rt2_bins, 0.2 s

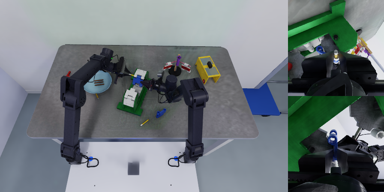R 433 -47 113, 32 95 -2, -77 28 58, 6. L 476 31 134, 11 -78 -61, 82 -28 50, 7. Camera -166 -34 928, 52 -2 -85, -1 -100 2

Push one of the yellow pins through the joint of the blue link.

0 128 128 128 128 128 128 255 127 125 128 128 128 127 255
